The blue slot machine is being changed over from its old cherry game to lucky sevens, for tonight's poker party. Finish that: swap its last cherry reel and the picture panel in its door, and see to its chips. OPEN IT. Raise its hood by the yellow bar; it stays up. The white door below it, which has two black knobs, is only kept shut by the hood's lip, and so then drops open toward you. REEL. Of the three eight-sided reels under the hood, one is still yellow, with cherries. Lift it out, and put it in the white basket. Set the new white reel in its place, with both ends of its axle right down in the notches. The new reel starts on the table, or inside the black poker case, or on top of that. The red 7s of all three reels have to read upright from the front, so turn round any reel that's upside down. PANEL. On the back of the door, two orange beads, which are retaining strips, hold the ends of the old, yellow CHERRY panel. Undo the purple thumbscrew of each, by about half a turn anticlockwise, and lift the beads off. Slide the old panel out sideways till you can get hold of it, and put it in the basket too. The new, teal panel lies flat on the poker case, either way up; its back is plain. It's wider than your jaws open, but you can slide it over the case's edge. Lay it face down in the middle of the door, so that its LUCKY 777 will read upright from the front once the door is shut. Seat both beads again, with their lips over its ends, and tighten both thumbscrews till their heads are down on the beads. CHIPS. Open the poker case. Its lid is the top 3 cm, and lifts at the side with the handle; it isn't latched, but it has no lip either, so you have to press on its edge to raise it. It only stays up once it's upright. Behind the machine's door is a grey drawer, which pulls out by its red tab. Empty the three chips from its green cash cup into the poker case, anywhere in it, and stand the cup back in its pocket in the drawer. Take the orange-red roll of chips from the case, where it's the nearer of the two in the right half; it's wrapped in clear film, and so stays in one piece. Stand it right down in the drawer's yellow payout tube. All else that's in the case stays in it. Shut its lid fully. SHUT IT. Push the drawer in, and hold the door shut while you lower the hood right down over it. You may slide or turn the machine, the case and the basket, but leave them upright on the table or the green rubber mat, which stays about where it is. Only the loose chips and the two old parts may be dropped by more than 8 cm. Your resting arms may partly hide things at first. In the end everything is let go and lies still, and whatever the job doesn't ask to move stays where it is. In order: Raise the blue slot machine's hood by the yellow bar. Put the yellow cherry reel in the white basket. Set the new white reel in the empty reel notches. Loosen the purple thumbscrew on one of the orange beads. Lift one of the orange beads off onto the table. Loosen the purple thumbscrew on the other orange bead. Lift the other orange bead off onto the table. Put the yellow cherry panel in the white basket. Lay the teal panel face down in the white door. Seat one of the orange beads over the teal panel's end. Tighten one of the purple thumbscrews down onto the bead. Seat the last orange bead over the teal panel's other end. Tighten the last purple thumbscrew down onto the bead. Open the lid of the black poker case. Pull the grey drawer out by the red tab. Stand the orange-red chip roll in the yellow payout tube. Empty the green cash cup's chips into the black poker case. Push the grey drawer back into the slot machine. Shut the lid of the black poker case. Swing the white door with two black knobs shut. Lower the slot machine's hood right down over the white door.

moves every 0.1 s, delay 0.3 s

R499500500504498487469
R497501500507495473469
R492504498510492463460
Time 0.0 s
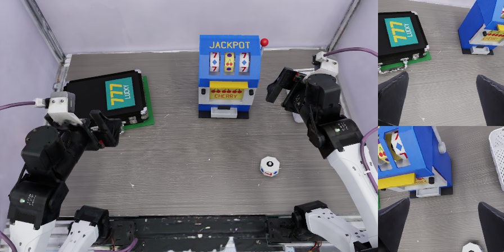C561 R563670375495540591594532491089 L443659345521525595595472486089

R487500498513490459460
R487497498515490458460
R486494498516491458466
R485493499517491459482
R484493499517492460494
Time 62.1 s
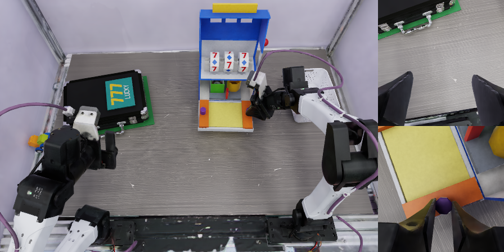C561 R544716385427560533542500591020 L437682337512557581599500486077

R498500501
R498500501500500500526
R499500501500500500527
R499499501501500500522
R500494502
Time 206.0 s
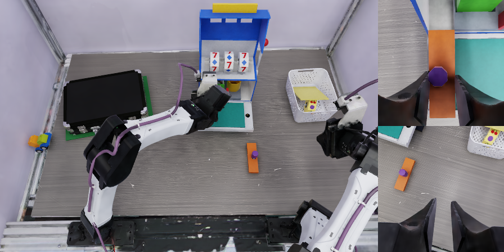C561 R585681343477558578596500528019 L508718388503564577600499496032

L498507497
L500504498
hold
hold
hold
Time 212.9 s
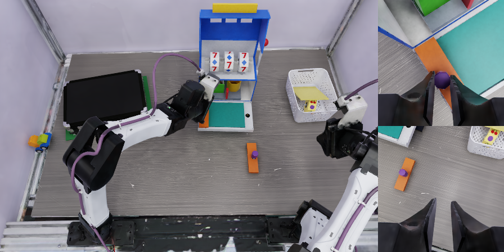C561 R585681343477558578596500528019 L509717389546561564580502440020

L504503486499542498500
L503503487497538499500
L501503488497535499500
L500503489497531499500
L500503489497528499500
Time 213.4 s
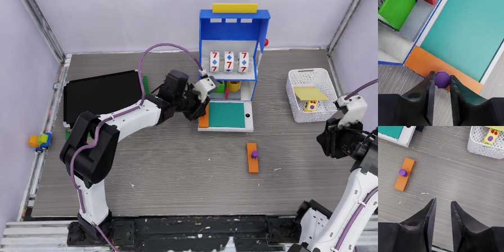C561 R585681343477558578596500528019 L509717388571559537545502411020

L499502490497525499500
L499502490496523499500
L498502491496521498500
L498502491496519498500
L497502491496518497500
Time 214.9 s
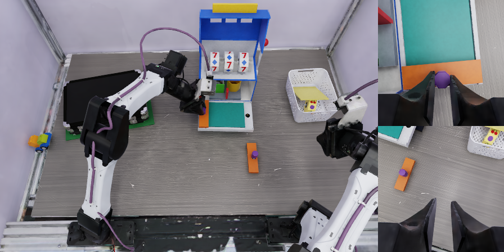C561 R585681343477558578596500528019 L510718387578562491488502401020

hold
hold
hold
hold
hold
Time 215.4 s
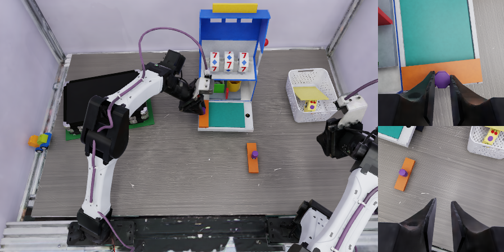C561 R585681343477558578596500528019 L510717387580559489486500401020

L500500500500500500525
L500500500500500500525
L501500500500500500520
L502499498
L502499498
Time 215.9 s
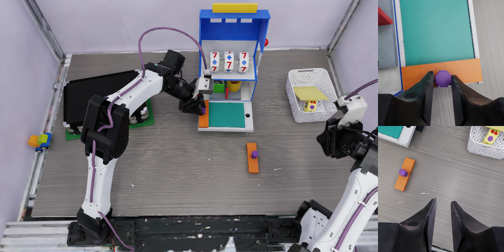C561 R585681343477558578596500528019 L510718387580559489486500401033

L502499498
L502499498
L503493506500493500500
L504488514501486500500
L504485520501470498500
L503483520502457497500
L499483516503447496500
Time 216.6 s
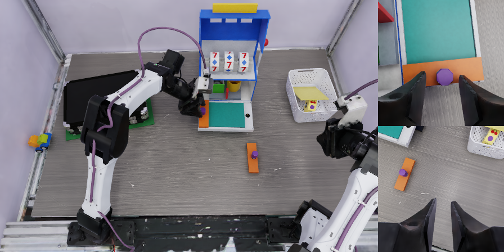C561 R585681343477558578596500528019 L509718388580559489487499401044

L497481517503442496500
L496483518504440495500
L492485519504439495500
L488487517505439496500
L484489514504438496500
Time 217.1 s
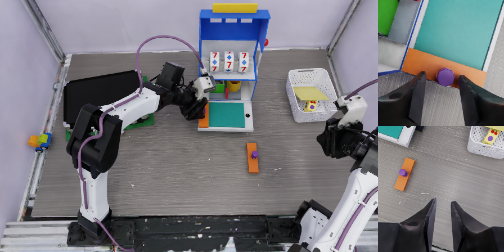C561 R585681343477558578596500528019 L508719388576562520528497404044

L482491510504438497500
L479494506504438497500
L476495503504439499500
L474498501503439500500
L474498501503440501500
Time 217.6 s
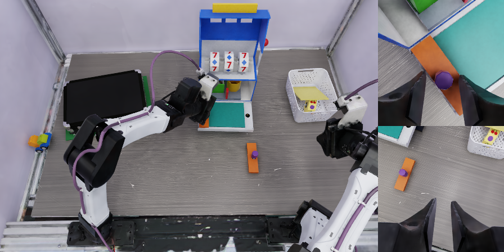C561 R585681343477558578596500528019 L508719389544563564583499444044

L475500499504440502500
L476500497504446503500
L478499497504451504500
L485497500504463504500
L491495504505473503500
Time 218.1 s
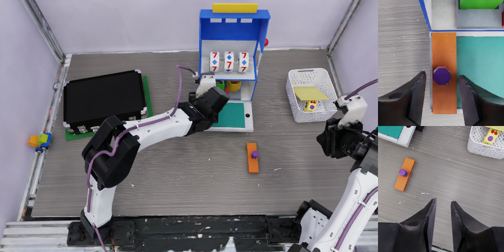C561 R585681343477558578596500528019 L507719388499564577600499503044

L488495501504483504500
L487495499504490505500
L487495498504493505500
L489495500505495505500
L491494501505496504500
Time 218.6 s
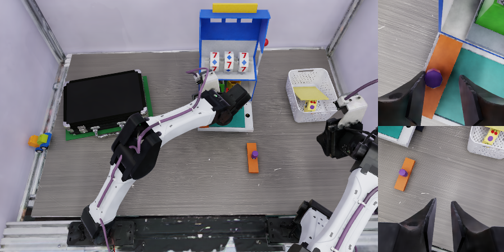C561 R585681343477558578596500528019 L509719389474564572593498536044

L492494502506497504500
L493495502505497504500
L494496502504498503500
L495498501503499503500
L496499501
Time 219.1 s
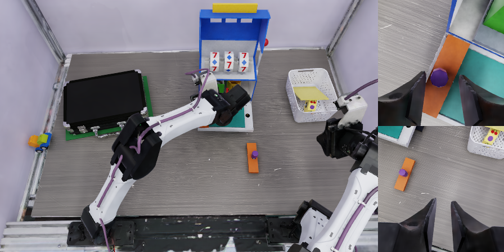C561 R585681343477558578596500528019 L507718388470563572592499539044

L498501500
L499502499
L500502499
L500502499
hold
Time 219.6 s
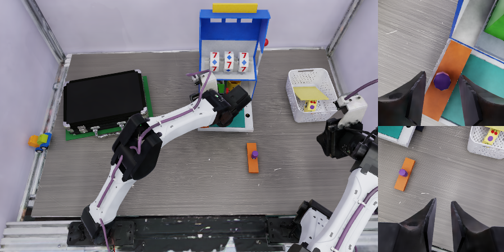C561 R585681343477558578596500528019 L506717389467559574591500541044

hold
L502498500
L502498500
L502498500
L501498500
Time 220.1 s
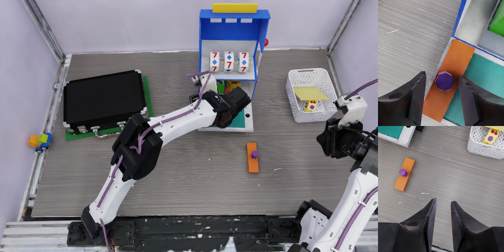C561 R585681343477558578596500528019 L505718388467559573591501541044

L501498500
L501498500
L501498500499500499494
L501498500499500499494
L501498500499500499488
L501498500499500499488
L501498500500500499488
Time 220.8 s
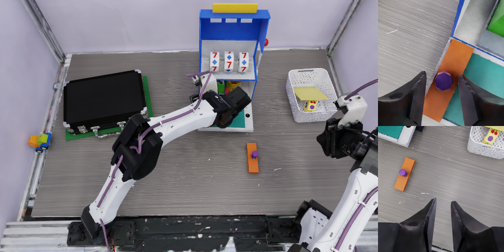C561 R585681343477558578596500528019 L506718389467559574591501540041

L501498500500500499488
L501498500500500499488
L501498500500500499488
L500498500500500499488
L500498500500500499494
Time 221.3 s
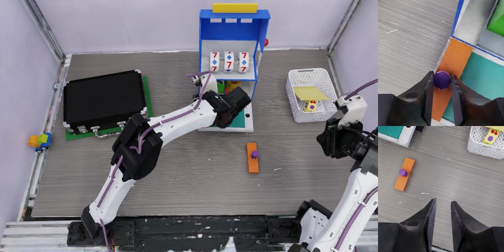C561 R585681343477558578596500528019 L506718388467559573591501540023

L500498500500500499494
L504497503500505499494
L508496506501511499504
L507496507501515499500
L507496506502516498500
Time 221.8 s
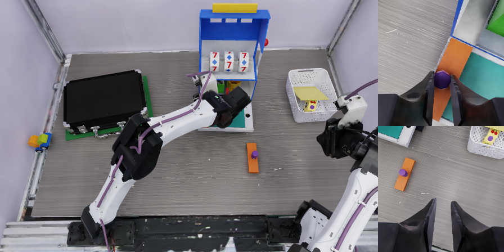C561 R585681343477558578596500528019 L506718388467559573592501540021

L508496506502516497500
L509495505503517497500
L509495505503518497500
L510495505503518497500
L510495504503520497500
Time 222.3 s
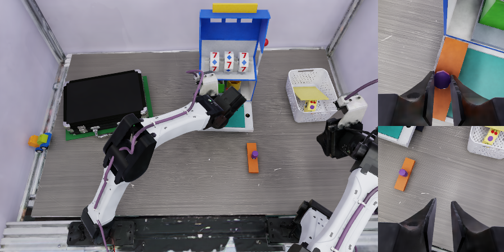C561 R585681343477558578596500528019 L506718389477560576596503527021

L511495504503521497500
L512494503503523496500
L513494503503525497500
L514494501504529497500
L515494500504533497500
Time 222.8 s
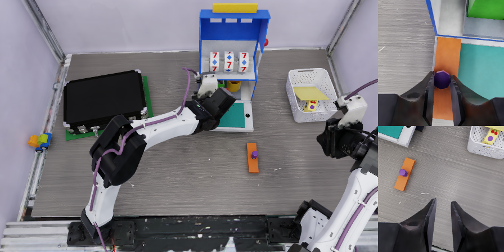C561 R585681343477558578596500528019 L507718389494561579600503505021

L515494498504537497500
L516495496504541497500
L515495494504544497500
L514496492503546497500
L513497490503547498500
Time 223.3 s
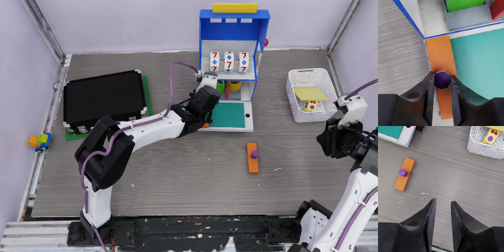C561 R585681343477558578596500528019 L508718389520562576596502473021

L511498488503548498500
L509499487504548498500
L508500485503548498500
L506501486503546498500
L505502487502544498500
